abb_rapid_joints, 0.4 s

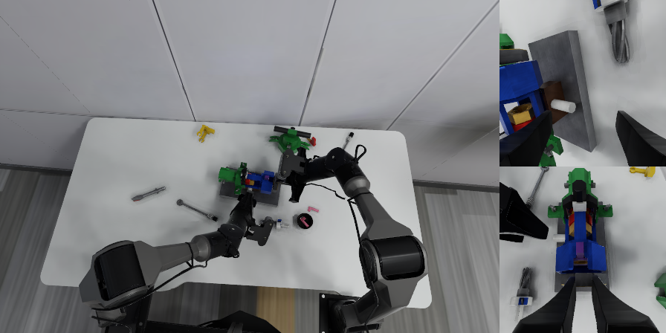R joints 11 106 -71 41 54 -95, 362 -119 135, 9 58 -81, 99 -15 0, 16. L joints -62 111 -60 58 31 -1, 280 -17 69, 57 -14 -81, -76 28 -58, 70. Camera 58 -45 958, 38 3 -92, 5 -100 -1
T_ROB_R: MoveAbsJ [10.8,105.7,-71.2,41.3,54.4,-95.0], vmax, fine, tool0;
T_ROB_R: g_MoveTo 15.6;
T_ROB_L: MoveAbsJ [-62.0,111.1,-60.3,57.8,31.5,-0.7], vmax, fine, tool0;
T_ROB_L: g_MoveTo 70.0;

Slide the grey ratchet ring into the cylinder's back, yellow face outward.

T_ROB_R: MoveAbsJ [11.4,105.8,-71.5,40.5,54.4,-94.2], vmax, fine, tool0;
T_ROB_R: g_MoveTo 0.0;
T_ROB_L: g_MoveTo 70.5;
